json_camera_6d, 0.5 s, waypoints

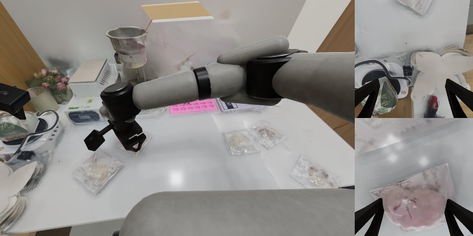R -157 81 492, 1 69 72, -65 -55 53, 76. L -379 28 312, 0 70 72, -1 72 -70, 88. Base. Camera 427, 0 -69 -72
{"right": {"position": [-0.157, 0.081, 0.492], "rotation": [-0.760, 0.476, -0.442, -0.649, -0.546, 0.529], "gripper": 0.076}, "left": {"position": [-0.379, 0.028, 0.312], "rotation": [1.000, 0.009, -0.012, -0.015, 0.718, -0.696], "gripper": 0.088}, "base": [0.000, 0.000, 0.000]}

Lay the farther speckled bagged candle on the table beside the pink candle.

{"right": {"position": [-0.154, 0.054, 0.462], "rotation": [-0.751, 0.477, -0.456, -0.660, -0.552, 0.510], "gripper": 0.076}, "left": {"position": [-0.379, 0.027, 0.312], "rotation": [1.000, 0.010, -0.012, -0.016, 0.718, -0.696], "gripper": 0.089}, "base": [0.000, 0.000, 0.000]}
